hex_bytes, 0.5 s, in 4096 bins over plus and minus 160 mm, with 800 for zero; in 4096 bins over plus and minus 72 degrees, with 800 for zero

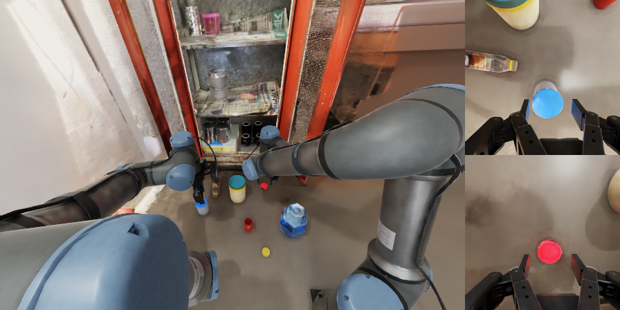R 129 706 607, 0 100 0, -97 0 25, 59. L -169 629 471, 5 100 1, 12 0 -99, 60. Camera 744, -4 65 76, 100 6 0

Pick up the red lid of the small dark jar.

7FE8068B98047FF808C61AE9B354E976AB7E85A51B
